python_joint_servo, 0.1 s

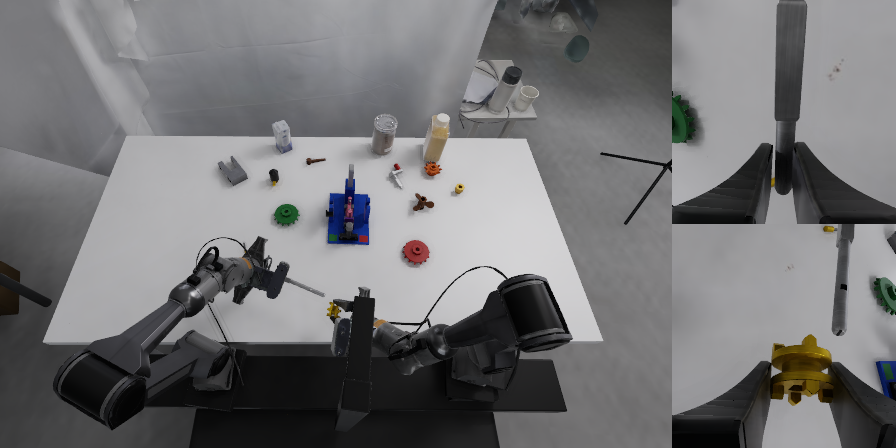R joints 112 93 -24 71 -42 -76, 104 17 83, 57 60 -56, 78 -18 60, 33. L joints -26 58 -26 0 32 89, 204 202 98, 43 -19 -88, -80 37 -47, 10. Camera -173 38 927, 52 -2 -85, -1 -100 2
right.servo_j([1.950, 1.626, -0.411, 1.235, -0.729, -1.326])
right.gripper.move(0.033)
left.servo_j([-0.448, 1.021, -0.451, -0.008, 0.559, 1.554])
left.gripper.move(0.010)

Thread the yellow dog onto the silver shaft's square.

right.servo_j([1.996, 1.687, -0.445, 1.359, -0.872, -1.349])
right.gripper.move(0.000)
left.gripper.move(0.000)
